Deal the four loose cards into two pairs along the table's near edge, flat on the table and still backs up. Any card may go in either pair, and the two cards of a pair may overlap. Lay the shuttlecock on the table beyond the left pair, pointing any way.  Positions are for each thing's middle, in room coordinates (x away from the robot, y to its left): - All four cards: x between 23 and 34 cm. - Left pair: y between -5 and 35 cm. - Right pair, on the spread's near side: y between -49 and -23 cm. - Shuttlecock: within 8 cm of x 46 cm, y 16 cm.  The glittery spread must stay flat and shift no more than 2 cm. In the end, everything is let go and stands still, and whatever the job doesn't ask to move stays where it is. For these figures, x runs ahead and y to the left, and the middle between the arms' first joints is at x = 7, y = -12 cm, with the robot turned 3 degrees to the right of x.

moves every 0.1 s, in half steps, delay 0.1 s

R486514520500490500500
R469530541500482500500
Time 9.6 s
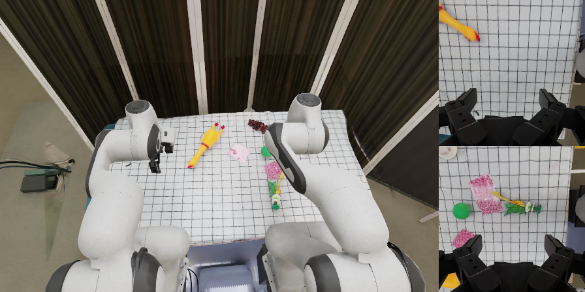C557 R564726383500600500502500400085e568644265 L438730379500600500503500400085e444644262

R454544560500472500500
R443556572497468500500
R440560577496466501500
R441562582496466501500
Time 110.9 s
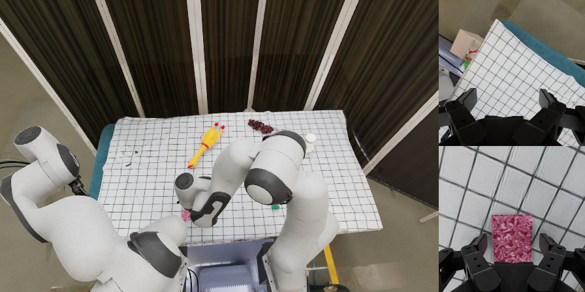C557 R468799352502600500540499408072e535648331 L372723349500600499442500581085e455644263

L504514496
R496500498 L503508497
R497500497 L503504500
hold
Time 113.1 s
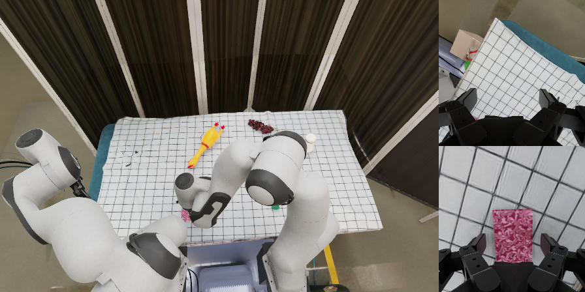C557 R466798352499600500538500407075e535647331 L373725348500600500444500583085e455644262

R557382551500484497500
R575400567502482496500
R585422572502482496500
R583446563500484494500
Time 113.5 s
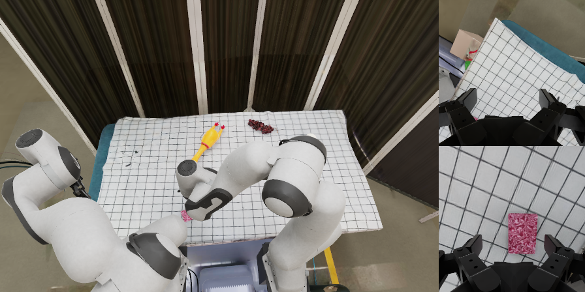C557 R468784358498600500541501409084e544641322 L373725348500600500444500583085e455644262

R580464560499484496500
R577474560496484496500
R574480560495484497500
R574484562495486497500
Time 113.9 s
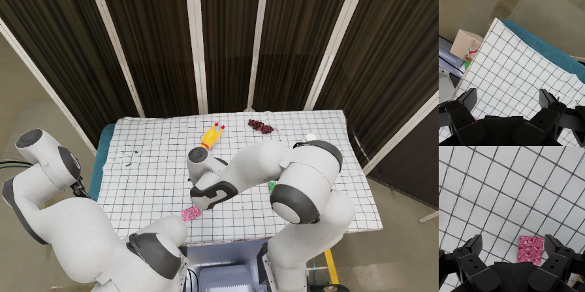C557 R478778369499600502547502412084e549639317 L373725348500600500444500583085e455644262

R573486564496484498500
R569488559496484498500
R567488561496484498500
R567488563496484498500
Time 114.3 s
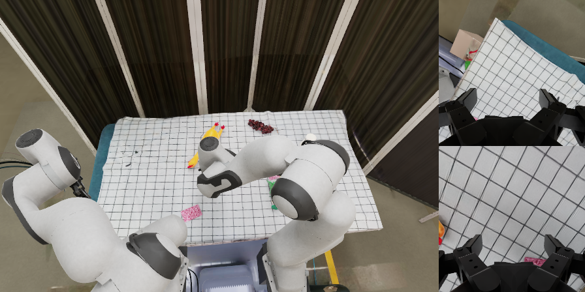C557 R489778381499600502552502415084e552638318 L373725348500600500443500582085e455644262

R562488563496486498500
R563490567496484498500
R561492569495484497500
R558494569493484498500
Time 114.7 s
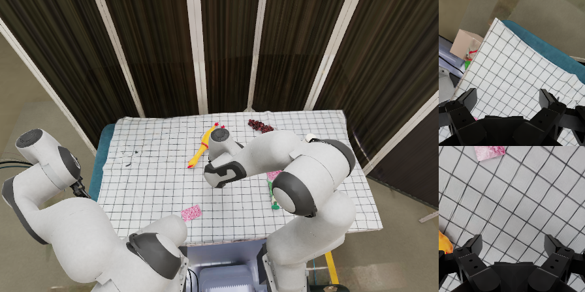C557 R499777391499600503556503417084e554638320 L373725349500600500443500582085e455644262

R558498571493484498500
R558500574493482498500
R557504573493482498500
R558504574493482498500
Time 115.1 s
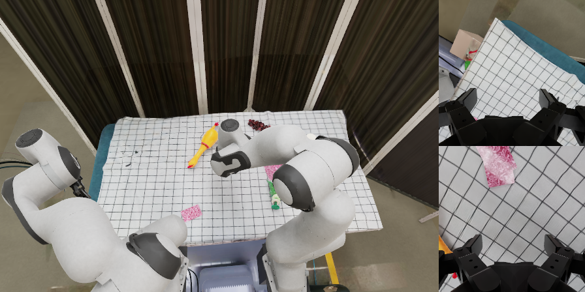C557 R508776401499600503560503420084e556639323 L373725349500600500443500582085e455644262

R558506577493482498500
R555504574493482498500
R557510576493482498500
R557516576492482500500
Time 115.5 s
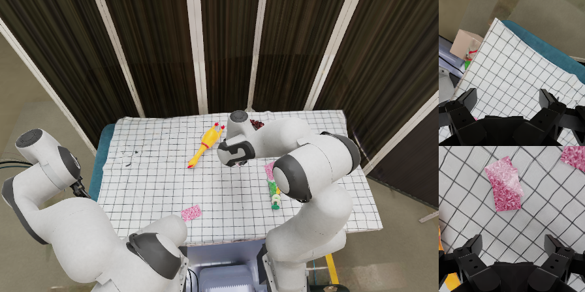C557 R517776412500600504565503424084e557640328 L373725349500600500443500582085e455644262

R554518573492482500500
R537516553492486500500
R526526541492488500500
R517532531493488498500
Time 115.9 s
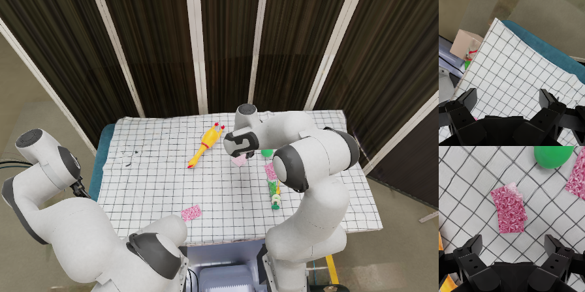C557 R525778421500600503568503427084e559643334 L373725349500600500443500582085e455644262

R514536528493486498500
R514534525494488500500
R510532523496490501500
R506528519497490503500
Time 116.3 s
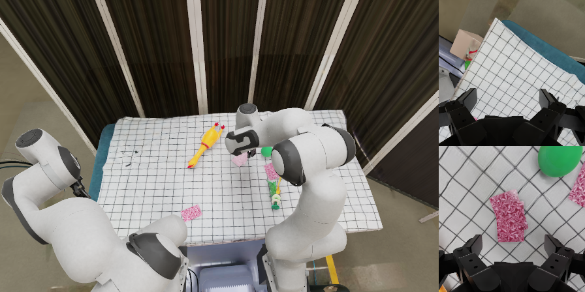C557 R527782424501600501570500429084e559645339 L373725349500600500443500582085e455644262

R503524516497492503500
R501522513497492503500
R501522513499492501500
R501522513499492501500
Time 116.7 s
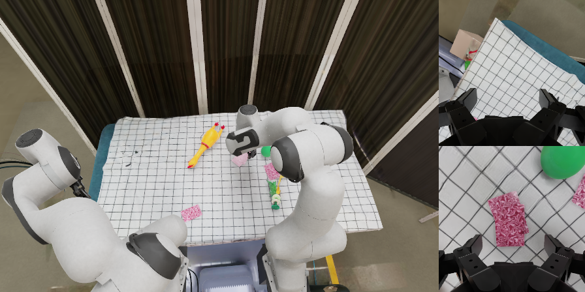C557 R528785424501600500571500429084e559646342 L373725349500600500443500582085e455644262

R501518513499492501500
R501512513499494501500
R498506513500494503500
R498504513500494503500
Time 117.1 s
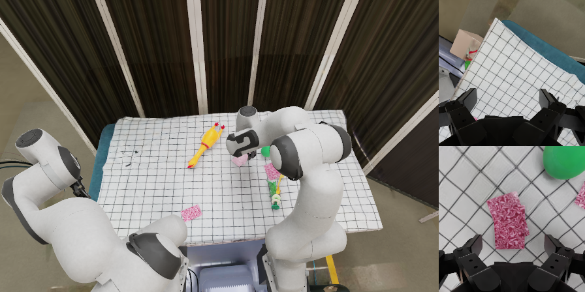C557 R528788425501600500572499430084e559647344 L373725349500600500443500582085e455644262

R499502511500494503500
R501502510499494501500
R501502510499494501500
R501502510499494501500
R500504508499494501500
R500502508499494501500
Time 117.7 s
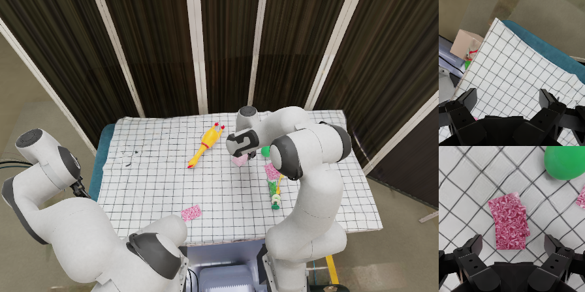C557 R528788425501600501572500430084e559647344 L373725348500600500443500582085e455644262

R500504508
R501502507
R501502507
R501502507
R501502507
R502502506
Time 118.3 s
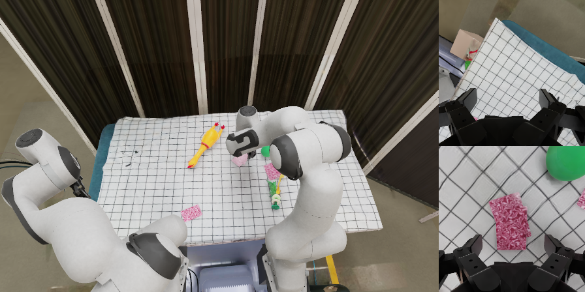C557 R528788425501600501572500431084e559648344 L373725348500600500443500582085e455644262

R501502504
hold
hold
hold
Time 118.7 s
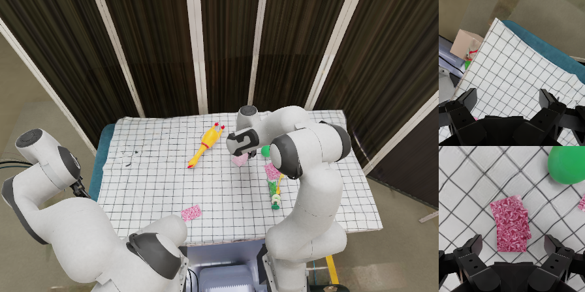C557 R528788426501600501573500432084e559648345 L373725348500600500443500582085e455644262

hold
R501518501499498501495
R504534504499498501495
R504534504
R501540507
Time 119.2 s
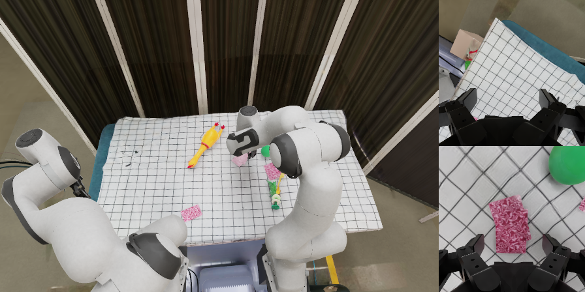C557 R528790426500600500574500432079e559649346 L373725348500600500443500582085e455644262

R500540508501498501500
R500538508
R501530507
R502526509503498500500
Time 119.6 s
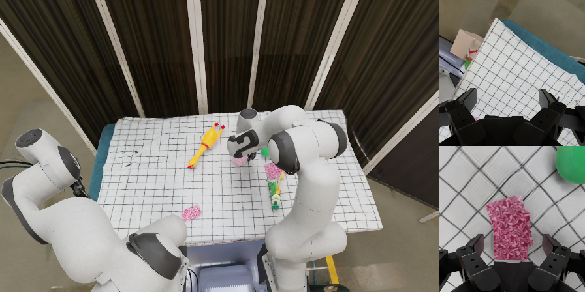C557 R528795426500600499574499433079e559652350 L373725348500600500443500582085e455644262

R502522509
R501520507
R502518506
R501518504
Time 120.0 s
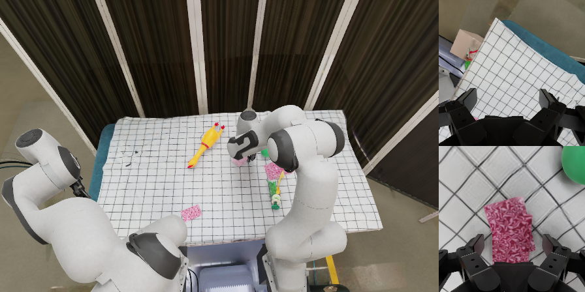C557 R528799426500600499575500434079e559653352 L373725348500600500443500582085e455644262

R501520504
R500516506
R500510506
R500506506
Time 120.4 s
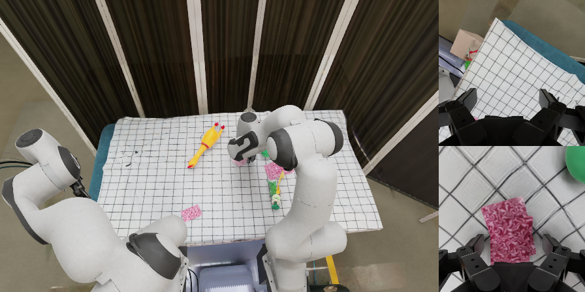C557 R529801426499600499575500434079e559655354 L373725348500600500443500582085e455644262

R500502506
R500500506
R500500506
R500500506
hold
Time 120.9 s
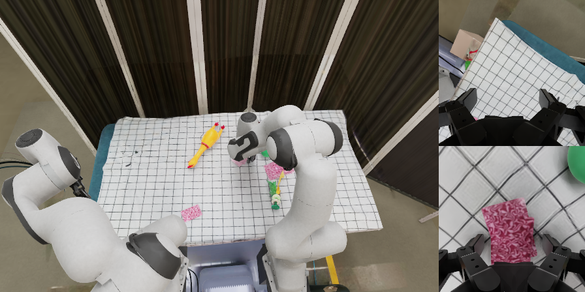C557 R529801427499600499575500434079e559655354 L373725348500600500443501582085e455644262

hold
hold
hold
hold
